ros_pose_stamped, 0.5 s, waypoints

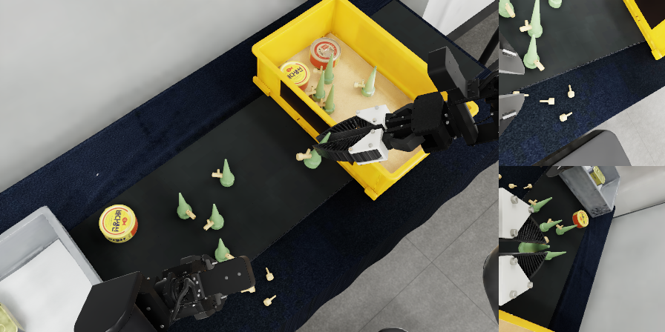R 466 -184 232, 60 55 -58, 58 -80 -15, 13. L 419 96 117, 6 -48 -87, -89 37 -27, 25. Camera 172 233 1117, 35 -29 -89, -64 -77 0
right_pose: {position: {x: 0.4665, y: -0.1840, z: 0.2323}, orientation: {x: -0.856, y: -0.239, z: -0.410, w: 0.204}}
right_gripper: {position: 0.0134}
left_pose: {position: {x: 0.4190, y: 0.0960, z: 0.1165}, orientation: {x: 0.510, y: -0.822, z: 0.231, w: 0.104}}
left_gripper: {position: 0.0247}

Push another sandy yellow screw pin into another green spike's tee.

right_pose: {position: {x: 0.5259, y: -0.3066, z: 0.2296}, orientation: {x: -0.930, y: -0.006, z: -0.362, w: 0.067}}
right_gripper: {position: 0.0000}
left_pose: {position: {x: 0.4314, y: 0.1130, z: 0.0609}, orientation: {x: 0.519, y: -0.842, z: 0.118, w: 0.080}}
left_gripper: {position: 0.0246}
